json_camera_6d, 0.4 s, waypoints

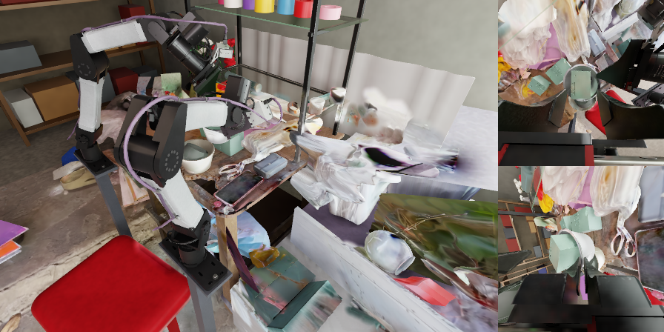R -67 -124 918, 5 -5 100, 37 93 3, 6. L -113 -226 909, 66 54 53, 15 60 -79, 63. Camera 881, 0 -79 -61
{"right": {"position": [-0.067, -0.124, 0.918], "rotation": [0.926, -0.371, -0.070, 0.374, 0.927, 0.027], "gripper": 0.006}, "left": {"position": [-0.113, -0.226, 0.909], "rotation": [0.739, -0.596, -0.313, 0.146, 0.596, -0.789], "gripper": 0.063}}

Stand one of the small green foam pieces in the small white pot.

{"right": {"position": [-0.067, -0.124, 0.918], "rotation": [0.926, -0.371, -0.070, 0.374, 0.927, 0.027], "gripper": 0.000}, "left": {"position": [-0.120, -0.215, 0.917], "rotation": [0.785, -0.553, -0.281, 0.147, 0.606, -0.782], "gripper": 0.062}}
